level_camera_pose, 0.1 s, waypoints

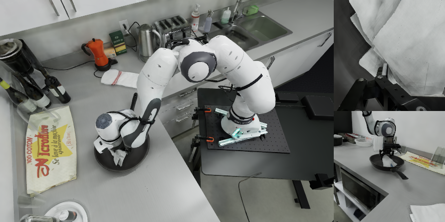R -258 956 364, 0 100 0, 99 0 -14, 68. Camera 1218, 0 83 56, 100 0 0
R436739341500600500599500486068

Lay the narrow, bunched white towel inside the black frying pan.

R437722341500600500599500486067
